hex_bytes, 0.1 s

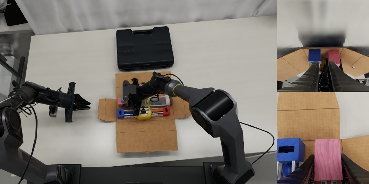R -72 832 312, -63 77 -2, -3 0 100, 30. L -228 782 275, 70 71 3, -5 1 100, 11. Camera 868, -2 92 39, 100 2 0

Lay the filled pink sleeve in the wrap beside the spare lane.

7FD80B7FA7F78007FCFFF800800800800800800E6F
